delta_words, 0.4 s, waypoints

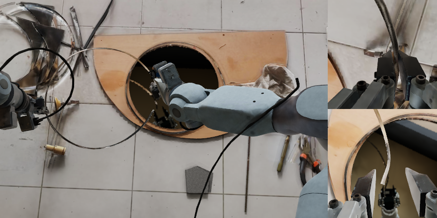R -19 1151 421, -27 83 49, 88 0 48, 35. L -377 1200 333, 20 98 7, -97 21 -14, 7. Camera 1331, 0 96 28, 100 0 0

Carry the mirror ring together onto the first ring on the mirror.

R left 3 down 1 near 1 tipaway 0 open 1 L up 1 tipaway 0 close 7
